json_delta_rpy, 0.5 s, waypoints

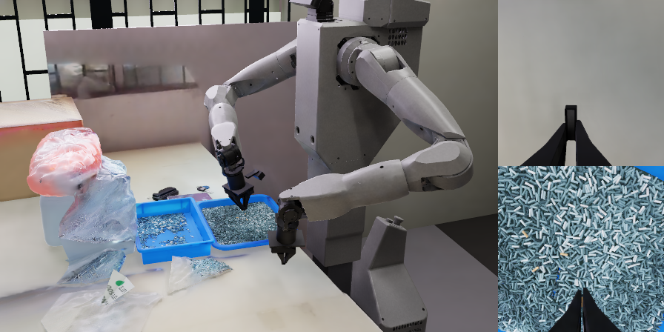R 372 23 88, -27 -6 -96, -26 97 1, 1. L 363 357 58, -7 -28 -96, -97 26 0, 8. Camera 958 1703 890, -32 -88 -34, -94 34 0

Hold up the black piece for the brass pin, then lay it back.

{"right": {"position": {"x": 10.0, "y": -6.1, "z": 45.4}, "rotation": {"roll": -3.9, "pitch": 12.8, "yaw": -25.3}, "grip": 0.00}, "left": {"position": {"x": 2.6, "y": -62.7, "z": 34.1}, "rotation": {"roll": -14.3, "pitch": 4.3, "yaw": 3.8}, "grip": 0.05}}
